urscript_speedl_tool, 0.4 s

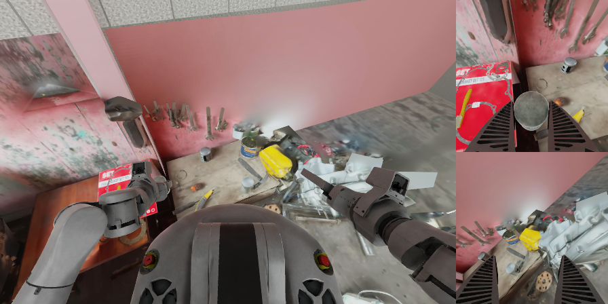R 286 483 289, -3 63 77, 88 38 -28, 119. L -261 623 362, -13 77 63, 98 1 19, 66. Base. Camera 826, 0 77 64, 100 0 0

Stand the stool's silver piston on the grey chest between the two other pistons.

speedl(in_tool([0.000, 0.000, 0.000, 0.00, 0.00, 0.00]), a=5) # right
rq_move(2) # right
speedl(in_tool([0.074, 0.255, 0.097, -0.27, -0.01, 0.29]), a=5) # left
rq_move(126) # left
set_base([0.000, 0.000, 0.000])
